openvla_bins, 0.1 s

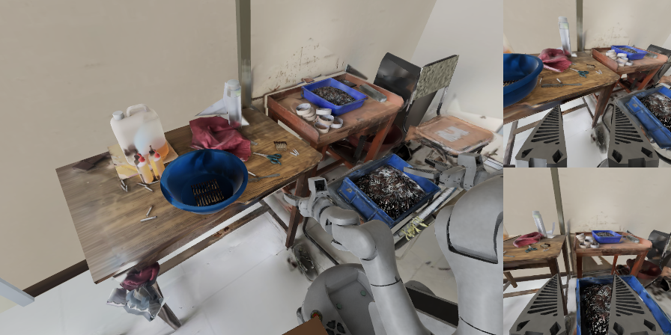R 695 -10 1000, -39 -29 87, 91 -28 32, 119. L 191 98 906, -11 -15 98, 99 -14 8, 118. Camera 792, 0 -74 -68

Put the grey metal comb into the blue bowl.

128 128 128 128 128 128 252 124 124 135 120 134 141 252
